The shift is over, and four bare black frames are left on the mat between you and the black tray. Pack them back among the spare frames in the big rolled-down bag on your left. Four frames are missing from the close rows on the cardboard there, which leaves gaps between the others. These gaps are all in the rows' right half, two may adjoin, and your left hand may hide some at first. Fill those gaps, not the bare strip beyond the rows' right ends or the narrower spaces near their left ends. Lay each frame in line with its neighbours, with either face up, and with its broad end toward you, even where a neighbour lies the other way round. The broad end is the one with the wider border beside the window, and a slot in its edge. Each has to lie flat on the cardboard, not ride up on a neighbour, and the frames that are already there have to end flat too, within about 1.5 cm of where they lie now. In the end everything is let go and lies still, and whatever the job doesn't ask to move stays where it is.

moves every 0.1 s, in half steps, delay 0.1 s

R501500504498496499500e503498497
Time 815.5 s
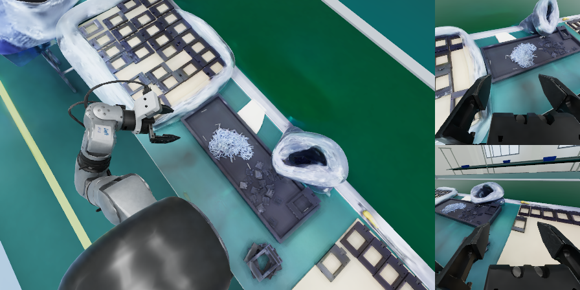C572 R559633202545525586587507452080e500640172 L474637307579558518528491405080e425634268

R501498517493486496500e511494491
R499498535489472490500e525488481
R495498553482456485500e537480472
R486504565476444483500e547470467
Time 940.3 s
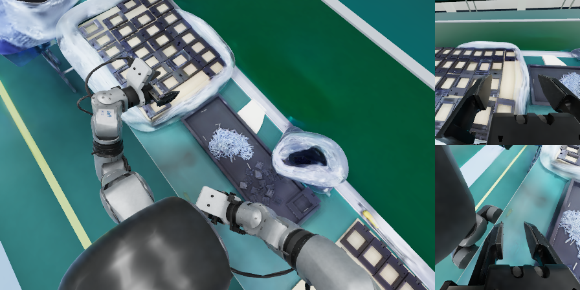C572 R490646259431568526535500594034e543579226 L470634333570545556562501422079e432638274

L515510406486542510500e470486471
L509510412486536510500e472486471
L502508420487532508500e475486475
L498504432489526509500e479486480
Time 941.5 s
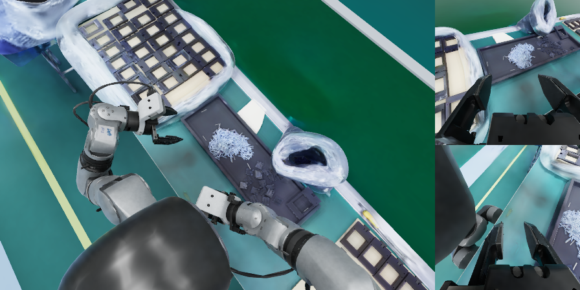C572 R490646259431568526535500594034e543579226 L476638306580558515526490404079e425634268

L484496509502492501500
L487496508
L492498506
L495498503
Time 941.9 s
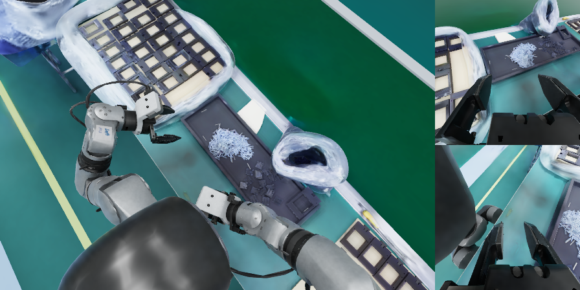C572 R490646259431568526535500594034e543579226 L474638307579558518529491405079e425634268

hold
hold
hold
hold
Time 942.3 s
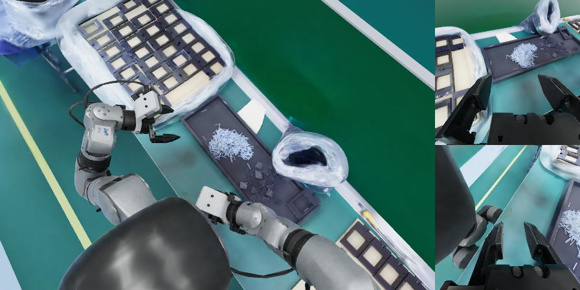C572 R490646259431568526535500594034e543579226 L474637307579558519529491405079e425634267

hold
hold
hold
hold
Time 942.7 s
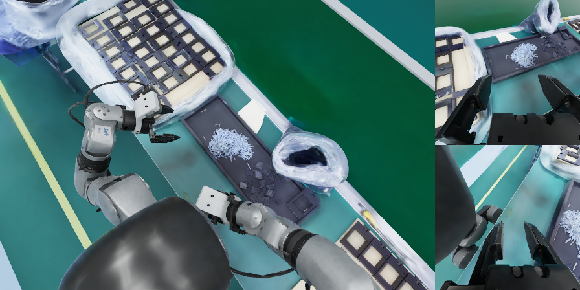C572 R490646259431568526535500594034e543579226 L474637307579558519529491405079e425634267

hold
hold
hold
hold
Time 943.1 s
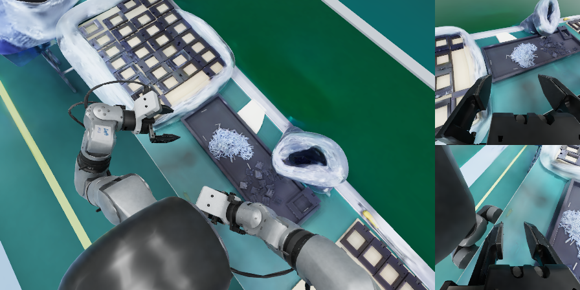C572 R490646259431568526535500594034e543579226 L474637307579558519529491405079e425634267

hold
hold
hold
hold
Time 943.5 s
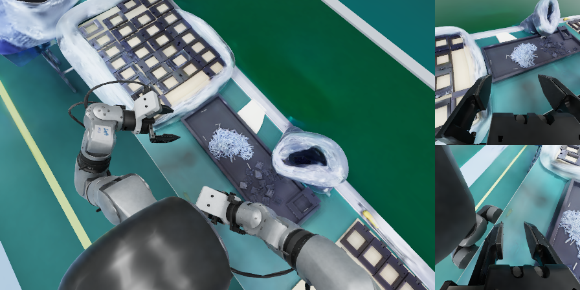C572 R490646259431568526535500594034e543579226 L474637307579558519529491405079e425634267

done
